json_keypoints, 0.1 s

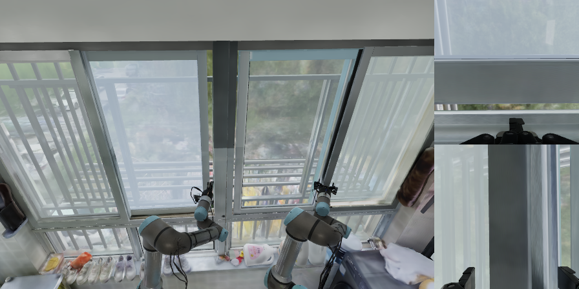R 623 -732 819, 86 -51 0, 51 86 0, 88. L 661 91 822, 96 -27 1, -1 -1 100, 0. Camera -567 122 1828, 87 -5 -49, -6 -100 0
{"right": {"points": [519.9, -671.6, 818.8, 596.1, -778.8, 818.7, 650.6, -686.1, 818.8]}, "left": {"points": [545.0, 123.2, 821.0, 660.5, 90.8, 831.7, 660.6, 90.9, 811.7]}}

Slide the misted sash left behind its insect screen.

{"right": {"points": [529.3, -683.4, 818.0, 605.4, -790.7, 817.7, 660.0, -698.0, 817.9]}, "left": {"points": [571.4, 121.7, 820.2, 686.9, 89.2, 830.8, 687.0, 89.3, 810.5]}}
